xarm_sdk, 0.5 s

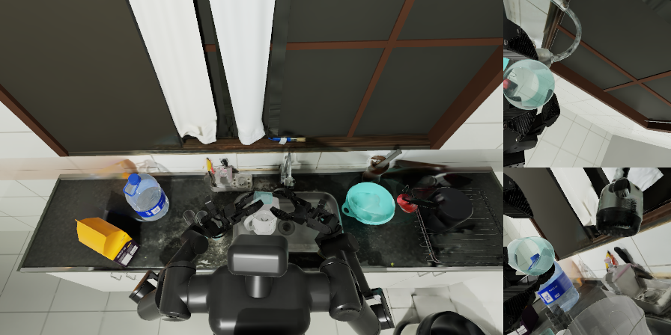R 386 -71 298, 51 84 -16, -52 15 -84, 80. L 394 -10 294, 37 -87 32, -84 -17 51, 54. Camera -113 4 1321, 54 1 -84, -1 -100 -2
right.set_servo_cartesian([386.1, -70.5, 297.5, -101.0, 30.9, -37.0])
right.set_gripper_position(643)
left.set_servo_cartesian([393.9, -10.0, 293.6, 57.6, -53.1, 49.9])
left.set_gripper_position(436)

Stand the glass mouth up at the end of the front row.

right.set_servo_cartesian([364.1, -127.5, 323.9, -101.7, 30.6, -37.7])
right.set_gripper_position(647)
left.set_servo_cartesian([369.1, 54.4, 278.5, 84.1, -59.0, 26.3])
left.set_gripper_position(108)
